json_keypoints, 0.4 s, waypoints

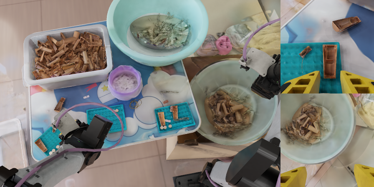R 247 -429 200, 28 -18 -94, 65 -69 32, 57. L 252 184 31, 62 45 -64, 59 -81 0, 25. Camera -1 -12 857, 38 -7 -92, -18 -98 0
{"right": {"points": [213.2, -407.4, 313.6, 222.1, -402.0, 188.1, 271.6, -455.1, 212.7]}, "left": {"points": [177.5, 130.2, 108.4, 265.5, 165.7, 31.6, 239.1, 202.3, 31.4]}}

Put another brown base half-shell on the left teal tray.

{"right": {"points": [213.4, -407.4, 313.7, 210.3, -389.1, 182.2, 284.0, -468.1, 218.9]}, "left": {"points": [160.5, 161.5, 170.0, 250.3, 173.9, 84.5, 216.0, 231.8, 83.3]}}
